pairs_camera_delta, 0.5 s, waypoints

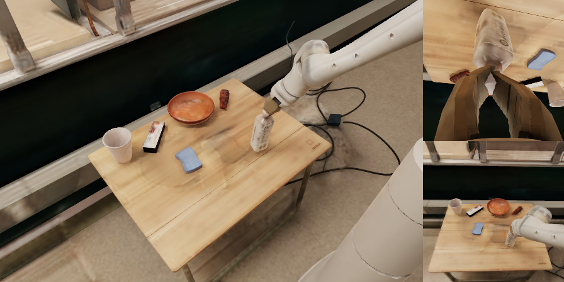R 191 -102 1081, -35 40 85, -63 57 -53, 36. Camera 952, 0 -69 -73

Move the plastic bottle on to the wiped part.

position x=-19 y=-143 z=+143 rotation rx=-0.2 ry=+9.1 rz=+9.3 grip=-36
